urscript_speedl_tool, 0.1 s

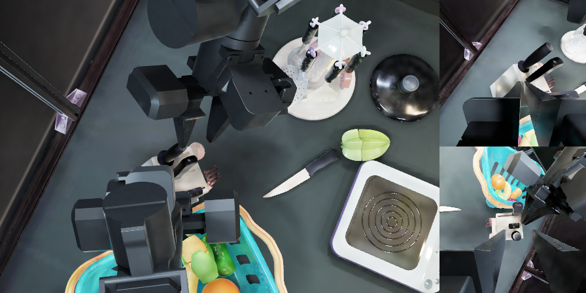R -22 590 107, -28 71 -65, -81 -54 -24, 36. L -70 646 48, -4 79 61, 100 0 6, 5. Camera 796, 1 99 16, 100 -1 0

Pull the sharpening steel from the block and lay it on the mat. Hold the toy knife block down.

speedl(in_tool([-0.018, -0.009, 0.029, 0.05, -0.01, 0.01]), a=5) # right
rq_move(148) # right
speedl(in_tool([0.000, 0.000, 0.000, 0.00, 0.00, 0.00]), a=5) # left
rq_move(242) # left
